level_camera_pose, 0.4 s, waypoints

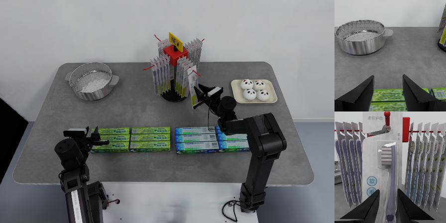R 127 726 626, -59 -6 81, 81 0 59, 20. L -317 710 397, 2 35 94, 100 0 -2, 34. Camera 918, -2 83 56, 100 2 0
R532682407441494581581500559020 L421678349502535594600500498034

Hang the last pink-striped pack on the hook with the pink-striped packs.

R530682410442484580581500558000 L421678349502534594600500498034
